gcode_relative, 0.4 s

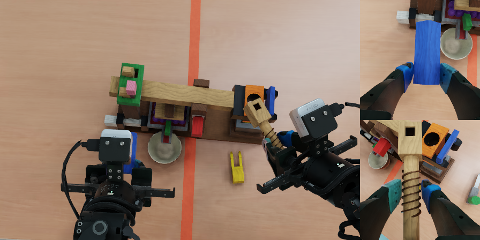R 236 -133 173, 56 49 -67, 49 -85 -21, 20. L 208 96 106, 62 -3 -78, -3 -100 1, 27. Camera 44 4 914, 29 1 -96, 3 -100 0

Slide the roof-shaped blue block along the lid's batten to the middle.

T1 G91 G1 X-0.6 Y-0.4 Z-0.4 A0.0 B-0.1 C0.1 S0.0
T2 G91 G1 X8.5 Y-31.9 Z-0.5 A-0.4 B0.0 C-1.6 S0.0
